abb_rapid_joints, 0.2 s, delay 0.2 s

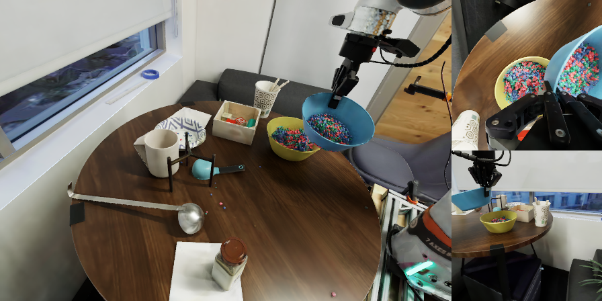R joints 1 -32 -15 -143 3 109 -35, 363 -60 183, -4 18 -98, -38 91 19, 4. Camera 307 579 459, 37 -66 -65, -81 -58 12
MoveAbsJ [0.8,-32.0,-14.6,-143.2,2.6,109.2,-35.0], vmax, fine, tool0;
g_MoveTo 3.9;

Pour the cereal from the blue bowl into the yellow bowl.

MoveAbsJ [-6.4,-21.6,-14.2,-131.0,-7.3,112.2,-23.0], vmax, fine, tool0;
g_MoveTo 0.2;
